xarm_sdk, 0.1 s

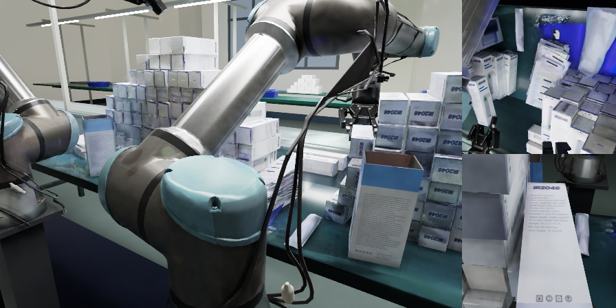R 610 -349 161, -76 -13 -64, -17 99 0, 48. L 288 61 475, 42 -46 -78, 1 86 -50, 5. Camera -245 -486 347, 80 53 -29, 55 -84 0
right.set_servo_cartesian([609.6, -349.4, 160.6, 179.9, -50.1, -170.3])
right.set_gripper_position(470)
left.set_servo_cartesian([288.3, 60.5, 475.5, -147.3, 21.4, -167.3])
left.set_gripper_position(52)

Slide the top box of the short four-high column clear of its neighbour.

right.set_servo_cartesian([609.7, -349.8, 160.4, 180.0, -50.1, -170.4])
right.set_gripper_position(581)
left.set_gripper_position(56)
